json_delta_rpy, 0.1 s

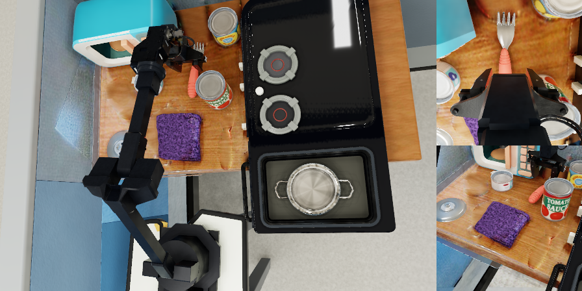R 434 -4 63, 2 -3 -100, -5 -100 2, 46. Camera 151 -251 724, 14 25 -96, 4 -97 -25

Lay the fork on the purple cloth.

{"arm": {"position": {"x": 0.1, "y": 0.5, "z": -0.9}, "grip": 0.84}}
